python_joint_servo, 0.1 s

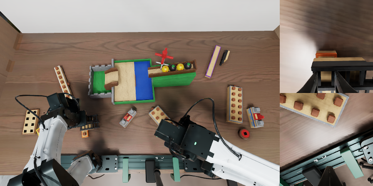R joints 63 67 53 -76 0 90, 81 -98 145, 0 0 -100, -48 -88 0, 0. L joints 24 74 34 -41 2 15, 197 334 59, 17 4 -99, 17 -99 -1, 19. Camera 60 37 806, 34 2 -94, 0 -100 -2
right.servo_j([1.094, 1.176, 0.929, -1.324, -0.003, 1.579])
right.gripper.move(0.000)
left.servo_j([0.415, 1.287, 0.600, -0.714, 0.031, 0.264])
left.gripper.move(0.019)

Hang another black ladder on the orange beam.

left.servo_j([0.420, 1.299, 0.592, -0.702, 0.034, 0.268])
left.gripper.move(0.006)
